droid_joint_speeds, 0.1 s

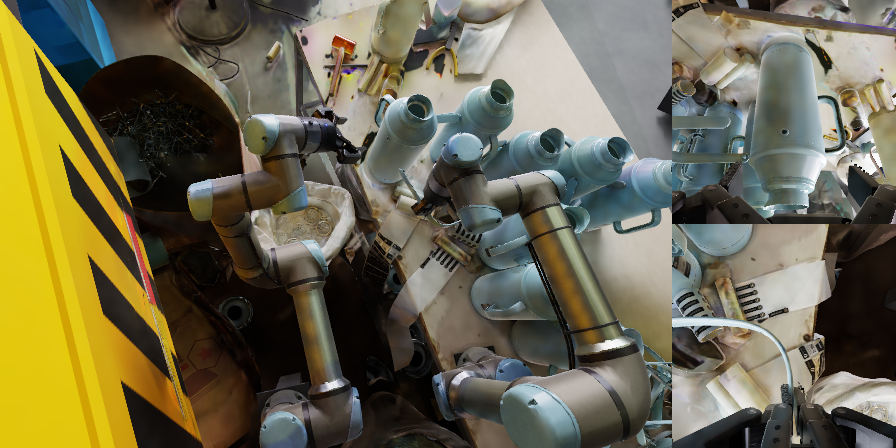R joints 92 -85 91 -90 -93 -16, 489 -171 821, -13 -4 -99, -33 94 0, 5. L joints -87 -183 78 -148 42 68, 687 10 938, 24 -73 -64, 95 31 0, 87. Camera 267 214 1782, 23 -13 -96, -19 -98 9

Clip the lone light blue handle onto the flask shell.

[-0.06, 0.06, -0.13, 0.07, -0.03, -0.14, 1.00, 0.00, 0.00, 0.00, 0.00, 0.00, 0.00, 0.01]
